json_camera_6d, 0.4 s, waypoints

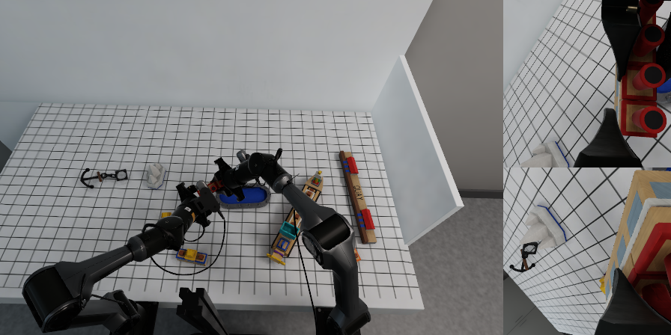R -110 54 967, -63 24 74, 49 86 14, 31. L -149 84 925, 21 -32 92, 52 84 17, 51. Camera 988, 2 -54 -84
{"right": {"position": [-0.110, 0.054, 0.967], "rotation": [0.600, -0.451, 0.661, 0.495, 0.858, 0.137], "gripper": 0.031}, "left": {"position": [-0.149, 0.084, 0.925], "rotation": [0.827, -0.443, -0.345, 0.519, 0.838, 0.170], "gripper": 0.051}}

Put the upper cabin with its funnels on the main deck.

{"right": {"position": [-0.110, 0.053, 0.966], "rotation": [0.600, -0.451, 0.661, 0.495, 0.858, 0.137], "gripper": 0.018}, "left": {"position": [-0.161, 0.100, 0.891], "rotation": [0.834, -0.447, -0.323, 0.516, 0.839, 0.172], "gripper": 0.052}}
